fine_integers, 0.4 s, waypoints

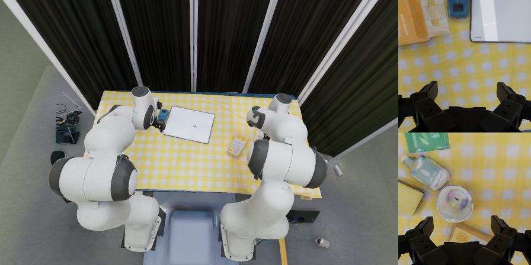R 505 -373 132, -1 0 -100, -100 -2 1, 85. L 442 249 188, 0 1 -100, -14 -99 -1, 85. Camera -101 -32 1232, 46 2 -89, 8 -100 2
50534,-37280,13175,22404,-21944,-83,8490,44205,24880,18786,-31270,2188,75,8487

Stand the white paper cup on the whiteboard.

51844,-38090,10176,22552,-21885,19,8489,38678,24802,21404,-31294,2224,115,8500
